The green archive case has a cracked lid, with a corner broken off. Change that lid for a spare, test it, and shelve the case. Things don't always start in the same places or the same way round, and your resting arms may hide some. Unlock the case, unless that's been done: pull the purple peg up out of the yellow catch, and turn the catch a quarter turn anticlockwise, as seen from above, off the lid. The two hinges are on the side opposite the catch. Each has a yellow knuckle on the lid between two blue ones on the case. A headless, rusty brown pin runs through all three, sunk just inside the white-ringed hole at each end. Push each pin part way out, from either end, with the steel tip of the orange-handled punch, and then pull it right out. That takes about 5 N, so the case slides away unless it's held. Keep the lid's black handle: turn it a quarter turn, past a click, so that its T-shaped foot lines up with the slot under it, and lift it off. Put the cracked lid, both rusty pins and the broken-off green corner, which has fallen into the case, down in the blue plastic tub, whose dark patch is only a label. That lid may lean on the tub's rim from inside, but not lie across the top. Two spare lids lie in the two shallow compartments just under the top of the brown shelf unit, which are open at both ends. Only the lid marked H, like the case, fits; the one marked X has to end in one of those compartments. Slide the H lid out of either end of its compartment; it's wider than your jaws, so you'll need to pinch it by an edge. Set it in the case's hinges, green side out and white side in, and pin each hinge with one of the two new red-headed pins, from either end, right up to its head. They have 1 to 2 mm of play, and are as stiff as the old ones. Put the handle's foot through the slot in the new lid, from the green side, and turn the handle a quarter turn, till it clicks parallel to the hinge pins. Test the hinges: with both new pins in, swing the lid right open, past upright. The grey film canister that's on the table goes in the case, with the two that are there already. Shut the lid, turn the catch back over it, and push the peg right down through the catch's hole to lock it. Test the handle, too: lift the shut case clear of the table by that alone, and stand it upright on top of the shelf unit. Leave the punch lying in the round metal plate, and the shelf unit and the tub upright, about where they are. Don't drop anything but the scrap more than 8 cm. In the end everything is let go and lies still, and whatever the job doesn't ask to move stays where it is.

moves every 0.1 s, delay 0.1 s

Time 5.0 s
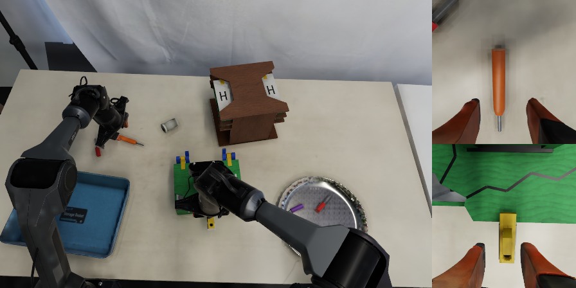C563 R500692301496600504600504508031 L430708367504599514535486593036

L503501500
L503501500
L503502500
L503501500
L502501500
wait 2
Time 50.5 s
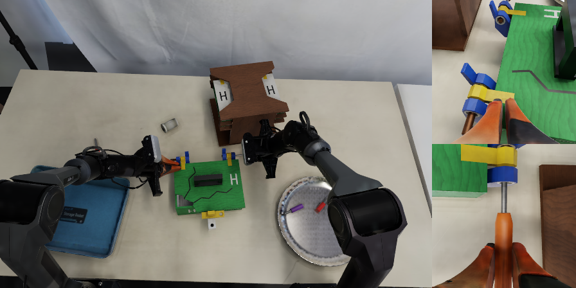C563 R533705347468592523491473596014 L478702335581554522526501403000

R499499501 L497512496497500503500
R502499501 L497512497497500503500
R502499501 L497512497498500503500
R502499501 L497512497498500503500
R502499501 L497511497498500503500
R502500501 L497512497497500503500
R502500501 L497512496497500503500
R502499501 L497512497498500503500
R502499501 L497512497498500503500
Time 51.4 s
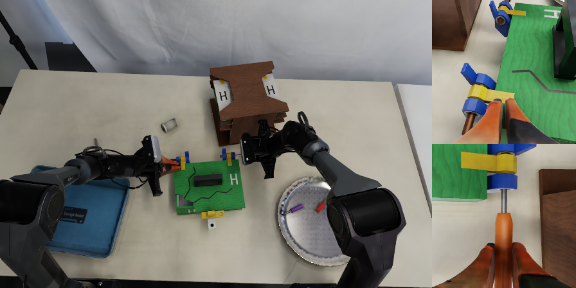C563 R532705347468592523491473596014 L478702335581554522526501403000

R499499501 L497512497498500503500
R496499501 L497512496497500503500
R494499500 L497512496497500503500
R491499500 L497512497497500503500
R491499500 L497512497498500503500
R490499499 L497512497498500503500
R490499499 L497512497498500503500
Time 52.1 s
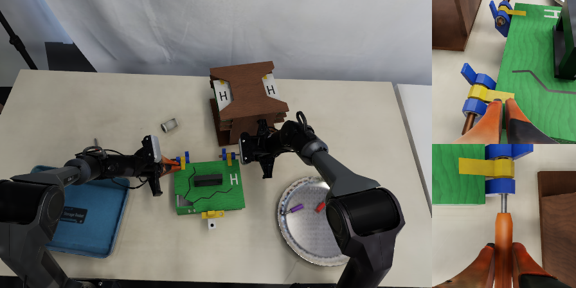C563 R530705347467592522493474596014 L478702335581554522526501403000

R492499500 L497512496497500503500
R493499500 L497512496497500503500
R494499500 L497512496497500503500
R494499500 L497512497498500503500
R494499500 L497512497498500503500
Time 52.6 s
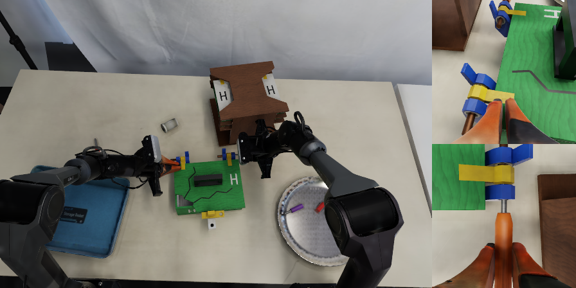C563 R529705347468592522493474596014 L478702335581554522526501403000

R496499500 L497512497498500503500
L497512496497500503500
L497512496497500503500
L497512497497500503500
L497512497498500503500
L497512497498500503500
L497512497498500503500
L497512496497500503500
R504501500 L497512496497500503500
R508501501 L497512496497500503500
R512501502 L497512497498500503500
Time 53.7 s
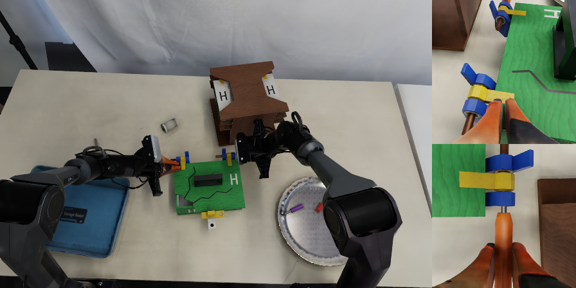C563 R528704347468592523491473596014 L478702335581554522526500403000

R516501502 L497512497498500503500
R520501503 L497512497498500503500
R524501503 L497512496497500503500
R528500503499503499490 L498504498498500502500
R530500504499503499490 L499497499499500500500
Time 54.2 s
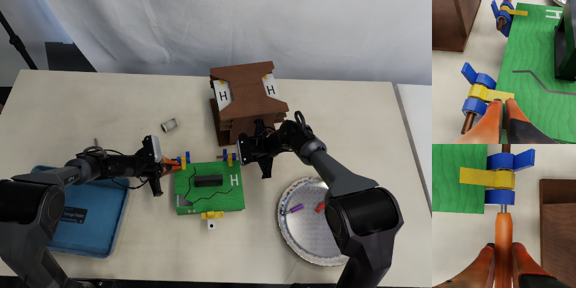C563 R530704347466592521488474596014 L478702335581554522526500403000

R532494503499504499490 L500490501500500499500
R533488502500504499490 L501485501501500497500
R539487494499509499490 L501486501
R546489487498514499490 L501487502502500498500
R543495485497514499490 L500487502503501498500
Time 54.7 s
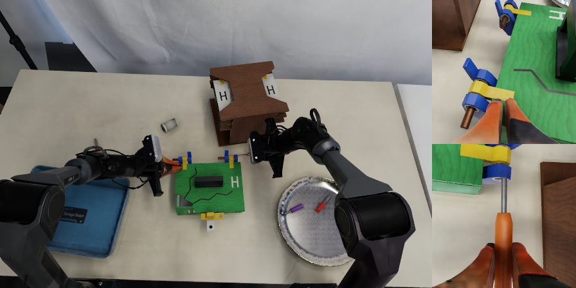C563 R537700346466592522492474596013 L478702335581554521526498404000

R542507476494515499490 L500481503503500498500
R542512470492516499490 L500475504504500499500
R544513466492518499490 L500470505504500499500
R535511477494513499490 L501470506505500497500
R533512475495514499490 L502468514509498497500
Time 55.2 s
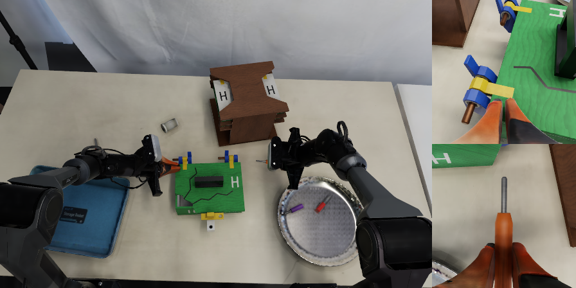C563 R549698336469592523511480597013 L477701334580557521527498404000

R534513470494515499490 L500467522512496497500
R537514463493518500490 L499465529515495498500
R536516460493519500490 L498464535518493498500
R533516459493519500490 L497465537519492499500
R531516458493519500490 L496465538520492500500
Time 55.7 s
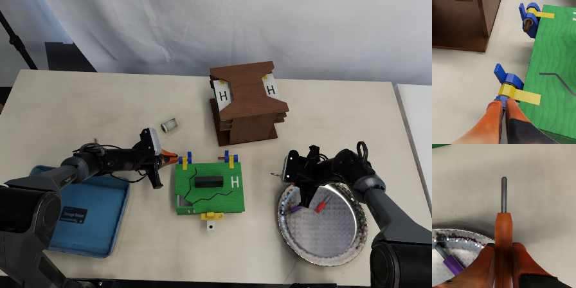C563 R559700324472593523529486595013 L476698342576557532533508406000

R528517457493519501490 L494465538520492501514
R525518456493519501490 L492464538519491501514
R523519455493519501490 L491464538519491501510
R519519455493520501490 L489465537518490502500
R517520454493520501490 L488466536517490503500
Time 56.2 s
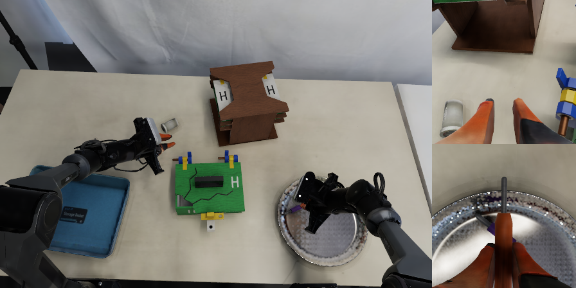C563 R566704307475594523550493586013 L471695355567554551543528414013

R515520454493519502490 L487467535516490504500
R512525459493516502490 L482467537516489506500
R509530464494514501490 L477467539516487508500
R507524476496510500490 L484470530513490505500
R506524485497506500490 L481474527511489506500
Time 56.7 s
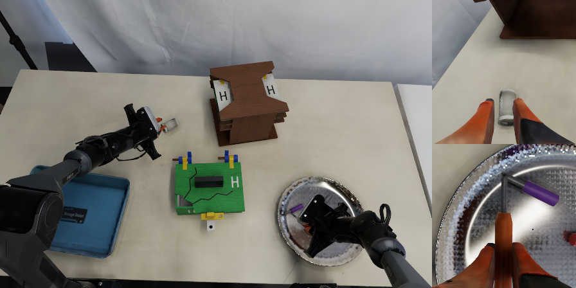C563 R568711293477595522567499574013 L463692367550554568549547427013

R505527491497503500490 L477476527510488508500
R505528491497502500490 L472480526506486512500
R505525490497502499490 L470484523503486514500
R504517490497502499490 L471488516498486514500
R503512488496502500490 L473491510495488514500
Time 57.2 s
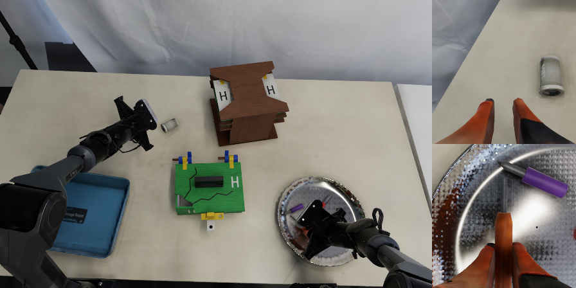C563 R569718293478595524570498572013 L452694374525561575549559436013

R502509487496501500490 L475491504493488512500
R502508487495501500490 L477491501491490512500
R502508487495501500517 L485493494488493510500
R502508487495501500517 L492494489486495507500
R502506489496500500513 L503496484485500503500
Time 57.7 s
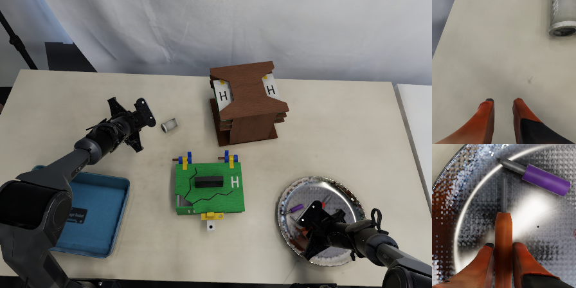C563 R569719293479595523570498571022 L441699371498578563544557431013

R502504493 L512496481484503499500
R501502496 L522495479484507495500
R500501498 L529493479485509493500
L534490480487511490500
L538487481488512488500
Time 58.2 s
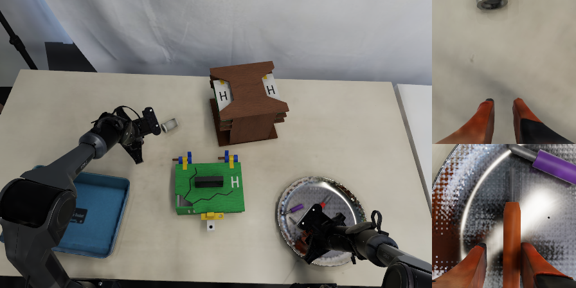C563 R570721290478595521570500571028 L445705358498594535538533413013

L540484482490514486500
L541481484492514485500
L531481494498510488500
L527480498500508489500
L525479500501507489500
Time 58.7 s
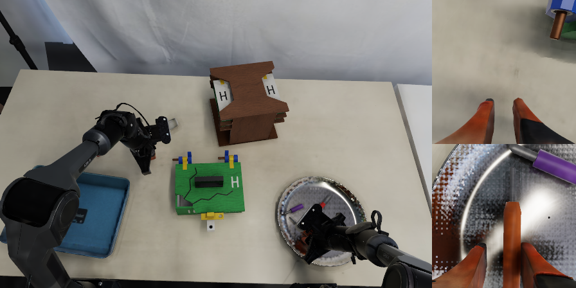C563 R570721290479595521570500571028 L457705346515598512524508403013

L525478500501507489500
L522479501502507490500
L519480504503505491500
L516480507504504492500
L515480508505502493500
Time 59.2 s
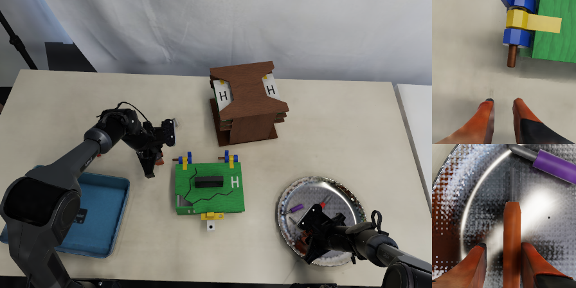C563 R570721290479595521570500571028 L464703341526597502514498401013

L514480508505502493500
L513481509506502494500
L513481509506502493500
L512481509506501494500
L510482511506500495500
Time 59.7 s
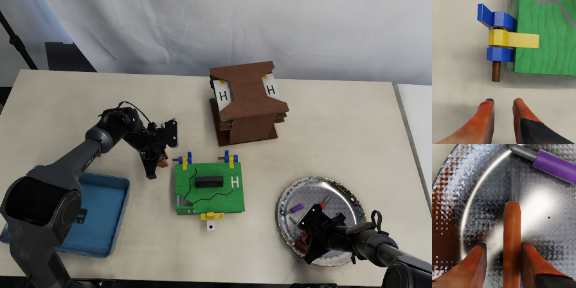C563 R570721290479595521570500571028 L468702339530595498509495401013

L507483512506499496500
L505483513507499496500
L505484514507498496500
L505484514507498496500
L504484514507498497500
